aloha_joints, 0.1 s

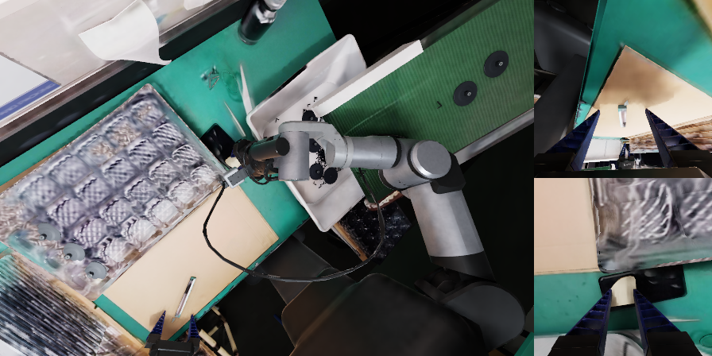R joints -65 -42 69 -80 -79 62 -128, 398 -83 35, 0 32 -95, 100 -3 -1, 38. L joints 35 26 30 -110 72 82 1, 113 359 17, 22 -38 -90, 86 51 0, 85. Camera 540 26 753, -32 -21 -93, -54 -76 36
[0.607, 0.448, 0.525, -1.921, 1.264, 1.429, 0.017, 0.82, -1.138, -0.730, 1.208, -1.398, -1.375, 1.083, -2.240, 0.37]

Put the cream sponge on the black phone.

[0.607, 0.448, 0.525, -1.921, 1.264, 1.429, 0.017, 0.83, -1.172, -0.666, 1.214, -1.216, -1.443, 1.064, -2.359, 0.27]
